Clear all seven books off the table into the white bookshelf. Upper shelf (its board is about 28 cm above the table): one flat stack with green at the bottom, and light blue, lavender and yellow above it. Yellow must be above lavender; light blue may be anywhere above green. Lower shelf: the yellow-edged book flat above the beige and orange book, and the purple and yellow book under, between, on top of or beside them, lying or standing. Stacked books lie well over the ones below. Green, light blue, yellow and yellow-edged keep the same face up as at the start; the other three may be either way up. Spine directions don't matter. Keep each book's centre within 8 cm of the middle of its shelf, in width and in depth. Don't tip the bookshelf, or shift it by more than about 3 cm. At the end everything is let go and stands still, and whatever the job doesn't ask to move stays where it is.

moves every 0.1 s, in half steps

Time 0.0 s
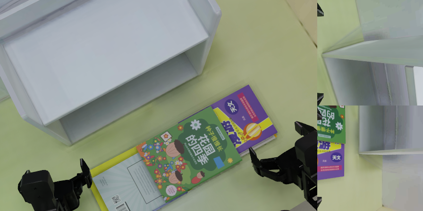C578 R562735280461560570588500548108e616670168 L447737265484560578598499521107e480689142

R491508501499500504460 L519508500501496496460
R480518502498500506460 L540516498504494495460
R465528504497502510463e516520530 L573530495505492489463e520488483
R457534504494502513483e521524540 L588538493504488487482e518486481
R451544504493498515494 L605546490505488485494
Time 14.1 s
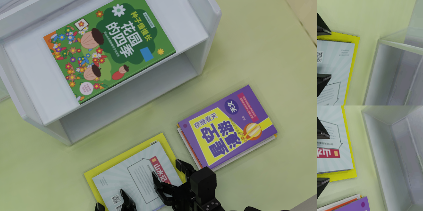C578 R506769263446554564584529546063e606694203 L474769246475554580584470546062e466687139

R494504498 L508504502
R491502495 L511504503
R485502489e492504512 L519504506
R477502485e490506514 L525504506
R476498484 L527500506
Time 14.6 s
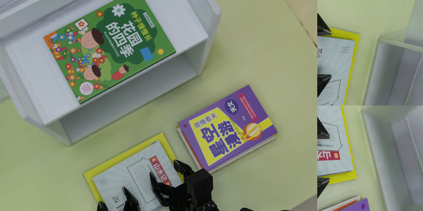C578 R505769263448554566585528544064e605695204 L475769247473554579583472548063e468687140

R473494479 L531496507
R473484477 L534486506501506498500
R472474475497496503500 L534476506501506496500
R472460477496494505500e514498510 L531462507502506494500
R472452475498494506500e519498514 L529454509504506495500
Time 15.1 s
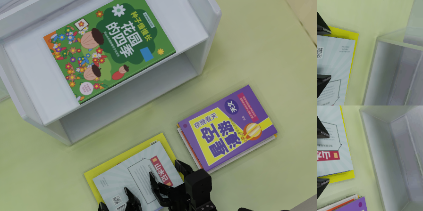C578 R505766263450556567587526543065e606695205 L476766247472556578583473548065e467686139

R470464476498492506500 L526466510503506497500
R470482474496492505500 L527484508503506497500
R472488477496492505500 L527490508503506497500
R472488477498494508500 L527490508504506495507
R472488475498494508500 L527492508504506495500
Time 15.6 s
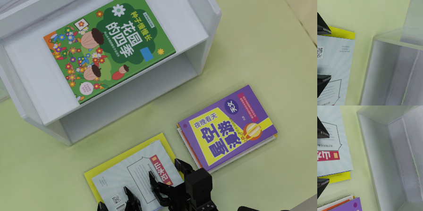C578 R505764263450555567586526543065e608695207 L476764247472555578583473548065e466686138

R472490475496494505500 L527492508504506495500
R472490475496494505500 L527492508504506495500
R472490475496494505500 L527490508504506495500
R472490475498494508500 L527490508503506497500
R476468484498494508490 L527470514503506497490
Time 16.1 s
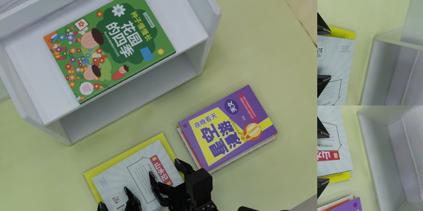C578 R505763263450555567586526543064e608694207 L476763247472556578583474548065e466685138

R478448491496494505490 L527450521504506495490
R480420504496494505494 L530420532504506495494
R479402508498494508500 L532402539504506495500
R483382516498494508500 L532382547506504494500
R484376518498492508500 L532374547506504494500
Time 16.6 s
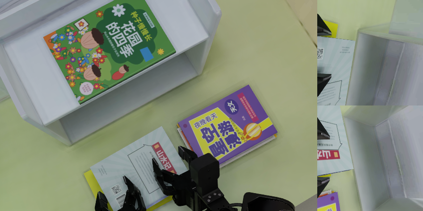C578 R507747268451556566587525543061e615692211 L478747252472557577583475549061e461683136

R483368522497492510507 L532368552506506494507
R483370522497494510500e510496516 L532368552506506494500e505510510
R483370522497494510500e498502512 L530368551506506494500e517518520
R486372519495494509500 L531370549506504494500
R483370520497492510500 L530368551506504494500
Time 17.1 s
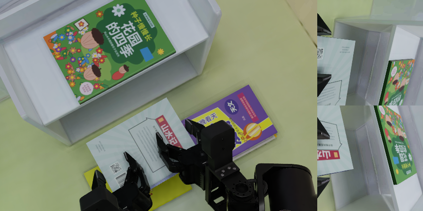C578 R509715280451556566587525543062e618691219 L480715263471556577583475550062e462687143

R483370522500492508500 L530370551506506494500
R476378537498492508500 L523376563509506492500
R468384549497492510500 L515384576509506492500
R451416571499492510500e419518574 L499416598508506494500
R438444586501492511500e418508577 L484446614507508496500
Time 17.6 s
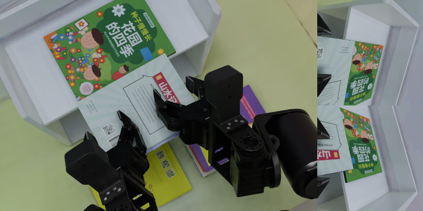C578 R507692297451556567587526543062e606694235 L478692280471556578583474550062e468698167

R431478590498492508500 L477480618504508495500
R425492590498490508500 L470494618504506495500e460498609
R429500581498490506500 L476502608504508495500e449488591
R433500569498490506500 L480500599503508497500
R440500553499492504500 L488502580503508497500
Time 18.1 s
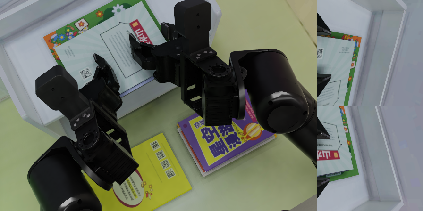C578 R496693322449555566586527543062e593691251 L467693306471555578583473550062e460697190

R446502540499492504500e474476551 L492502567504508495500e466484550
R455510518496492505500e491480537 L501508546501506496500e464484529
R465518504497492503500 L512516531501508498500
R472520489497492503500 L521518515501508496500
R474514482497492503500 L523514507503506497500
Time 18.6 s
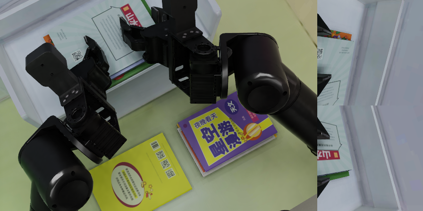C578 R492696330449555566586527543062e592688257 L462696314471555578582473550062e455695196

R479510479497492503500 L524510503503508497500e478494496
R481508480497492503500e510494507 L523508501501508496500e472492496
R488504486499492504500e516492509 L515504498501508496500
R493502489499492504500 L507502496501506496500
R499498496497494503500 L500500494501506498500
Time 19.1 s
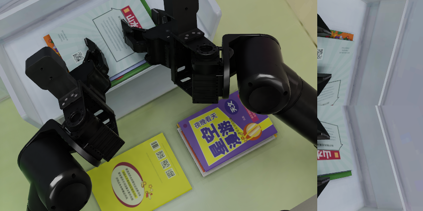C578 R492698330448555565585528545061e594687258 L462698314473554579583472548061e451694194

R504496499 L492500491
R506490502 L490494491
R509482505 L488486492
R506484506 L489488495e483494501
R505490506 L492494498e487494500
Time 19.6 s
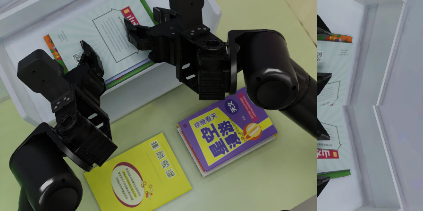C578 R493696330446555563584530546059e596686259 L461697312475555580584471546059e448693193

R501498502
hold
hold
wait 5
R504484493500500500514 L505486491500500500514
R509470484500500500505 L509472484500500500505
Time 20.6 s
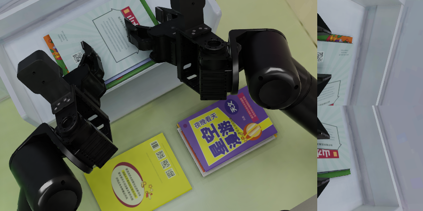C578 R494695329446555563584529546065e597686258 L462695311475555580584471546065e448693191

R524470457 L523474459
R537484434 L534482435501502498500
R546498410 L550496411499506498500
R552502399 L556500400
R559510397 L562510398501506498500e535512404
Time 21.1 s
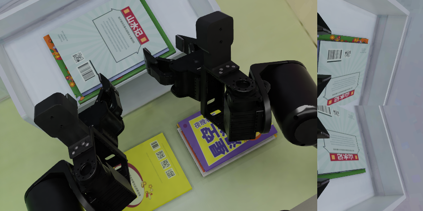C578 R503691313446555564584529546064e606689250 L470691295476555580585471545064e449694181

R564518398 L568518401501506498500e542508398
R573544424e588490403 L574546422499506498500
R578568444e595474399 L580568443497508495500
R582592471 L577590467495508494500
R577600486 L572600484497508497500
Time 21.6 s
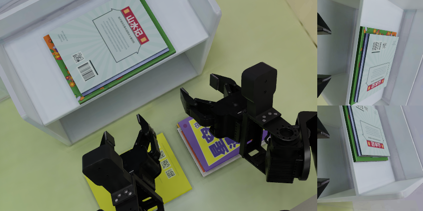C578 R522704298444553564583530547064e629683228 L488704279481553583587469539064e458695160

R578604497 L571602492497508497500
R578604497497504497500 L571602492497508497500e546504480
R578604499 L566598495499506498500e546506487
R576604496 L567602493497504495500
R578602499 L566600495497506497500
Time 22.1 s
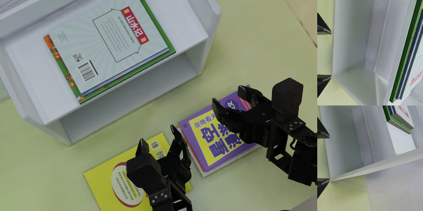C578 R540728298445554564583530546064e640675217 L504728278487554583588468535064e468696158

R578602499e505492462 L566600495499506498500
R577602501e497500463 L566598497501506498500
R577600501499504498500 L566598495499506498500
R569588500 L559586497499506498500e527510533
R561580500 L551576497e522510538
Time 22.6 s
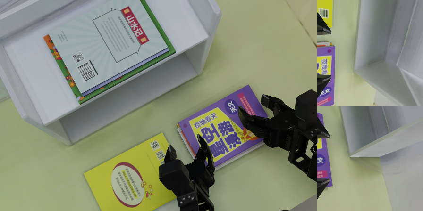C578 R558751299446554564584529546064e639675211 L519751277492554584589465531064e477698162

R546562499 L539558502500504500500
R536548498 L535546500501504498500
R521530500 L522530503
R513522500 L517522499e495504524
R502510499 L508508500e486504519
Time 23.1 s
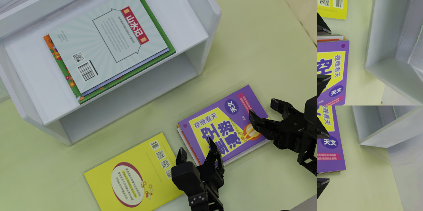C578 R565760300447555564585529545064e637677210 L526760277494554584589464529064e481699168

L504502501
R497500497
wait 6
R498522499500504500500 L501520504500502500500
R497544497 L503542505
R497542497 L499540504
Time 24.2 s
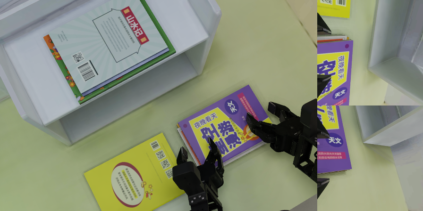C578 R565765299448555565585529544064e634679209 L526764278495553585589464528064e481699170

R499528502 L498530501e495504524
R501514504 L499516504e487504523
R499510502 L501510502
R497504503 L502504501
R496502501
